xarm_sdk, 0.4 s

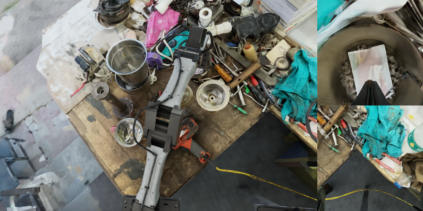R 277 -281 394, 47 -2 -88, -3 -100 1, 98. L 587 71 77, 41 -9 -91, -25 -97 -2, 4. Camera 165 67 937, 25 17 -95, 5 -99 -17
right.set_servo_cartesian([276.9, -281.0, 393.7, 179.5, -28.3, -1.7])
right.set_gripper_position(850)
left.set_servo_cartesian([587.4, 70.8, 76.5, -178.8, -24.9, -14.9])
left.set_gripper_position(32)

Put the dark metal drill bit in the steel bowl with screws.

left.set_servo_cartesian([609.8, 66.8, 60.6, -179.9, -28.8, -14.9])
left.set_gripper_position(0)
